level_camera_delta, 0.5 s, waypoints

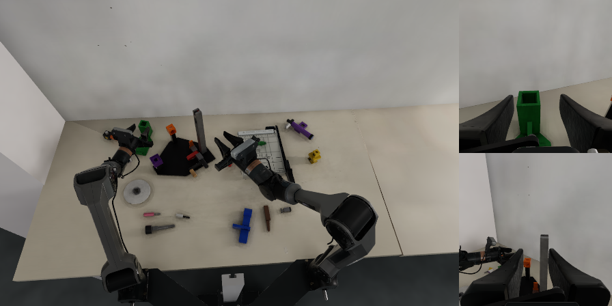R -23 718 500, -67 -5 74, 74 3 67, 29. L -374 927 696, 23 17 96, 97 1 -24, 55. Camera 992, 0 85 53, 100 0 0

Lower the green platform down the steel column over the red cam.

R502502497499500499501 L488512496499497499501
